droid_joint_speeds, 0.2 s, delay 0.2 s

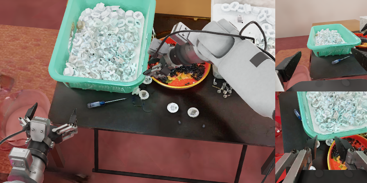R joints 42 66 -91 56 74 -21 -45, 710 -32 120, 30 52 -80, 94 -32 13, 40. L joints 63 -47 -20 -131 -52 33 -29, 546 211 170, 96 -14 -25, -14 -99 0, 100. Camera 12 -14 1095, 53 1 -85, 2 -100 0

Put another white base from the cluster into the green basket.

[-0.34, 0.30, 0.04, -0.56, -0.18, 0.18, -0.35, 0.52, 0.00, 0.00, 0.00, 0.00, 0.00, 0.00, 0.00, 0.00]
